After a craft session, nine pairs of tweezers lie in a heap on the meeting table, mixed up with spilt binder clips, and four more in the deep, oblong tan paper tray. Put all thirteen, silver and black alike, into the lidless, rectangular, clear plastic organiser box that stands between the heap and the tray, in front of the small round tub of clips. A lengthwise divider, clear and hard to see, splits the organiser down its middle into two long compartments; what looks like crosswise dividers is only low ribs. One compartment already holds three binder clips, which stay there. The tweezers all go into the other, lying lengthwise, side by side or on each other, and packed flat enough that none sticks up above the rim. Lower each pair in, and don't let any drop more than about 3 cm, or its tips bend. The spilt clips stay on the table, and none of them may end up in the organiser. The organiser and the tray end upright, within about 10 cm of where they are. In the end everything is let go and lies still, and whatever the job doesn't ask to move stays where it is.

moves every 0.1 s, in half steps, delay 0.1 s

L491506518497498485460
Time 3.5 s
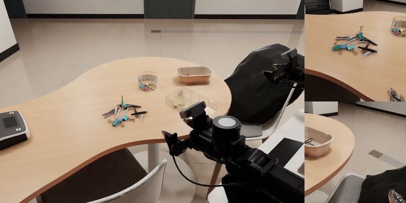C532 R627606489441513579579494561088 L516608388437517576577500564088

L482510537496494469460
L476498547501492466460
L474490551503488467464
L474494551501488466477
L475500549499486464491
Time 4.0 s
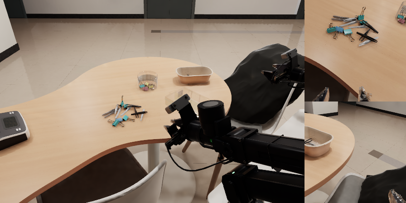C532 R627606489441513579579494561088 L511611398441541570571484569022

L476502547499484464500
L478508546498484463500
L478512546495482464500
L479512544492482464500
L479512544492480464500
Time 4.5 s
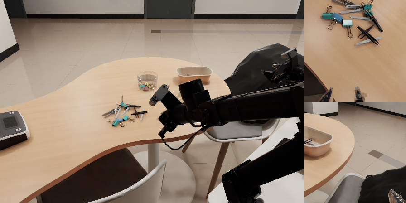C532 R627606489441513579579494561088 L505612409447558562556470577022

L480514543491480463500
L481516541489478464500
L483516542489478464500
L483518542488476466500
L484516541488476466500
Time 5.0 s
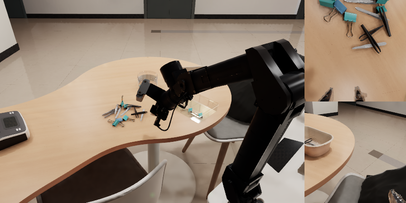C532 R627606489441513579579494561088 L499615421456576548532464587022

L485516539487474467500
L485516539486474469500
L485516536483472469500
L485516536483472469500
L488516536482472471500
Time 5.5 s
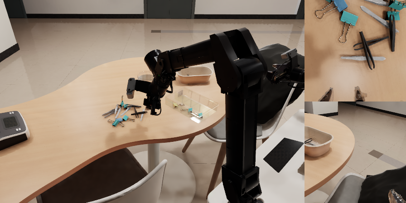C532 R627606489441513579579494561088 L493618434468589531505469595022

L489516534482472471500
L490514530482472474500
L493512522483476477500
L497510513483480482500
L502506501488488489500
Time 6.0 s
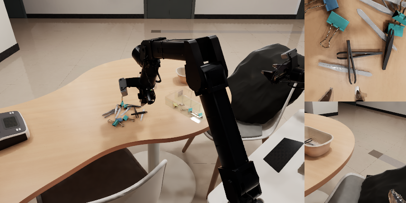C532 R627606489441514579579494561088 L487621445481597513479483596022

L503504500492490491500
L501500506493490492500
L500502507493490492500
L502504504493490492500
L502504504493490492500
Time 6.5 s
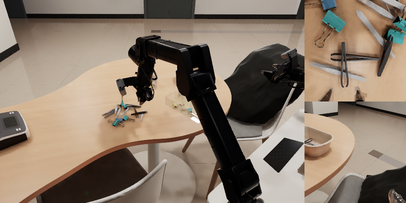C532 R627606489441514579579494561088 L486622448484598509472487595022

L502502504493492492500
L503502500493494492500
L505502494494496495500
L506500492495498496500
L505498494
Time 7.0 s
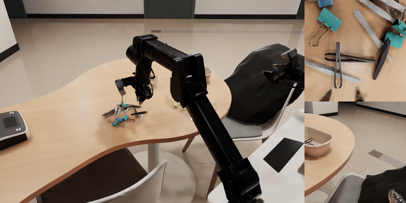C532 R627606489441514579579494561088 L485623450487599506467491594022

L505498494
L505498494
L505498494
L505498494
L505500494
L505498494
L504498495
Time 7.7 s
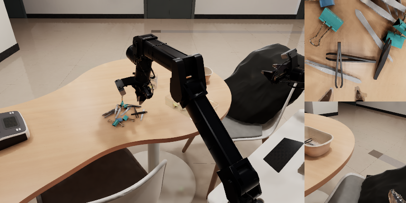C532 R627606489441514579579494561088 L485623450488599505466491594022

L504498495
L502498497
L502498497
L502498497
L502500497
L502500497
L502498497
L502498497
L502500497
L502500497
L502500497
L502524494500500490500
L499546492502500481500
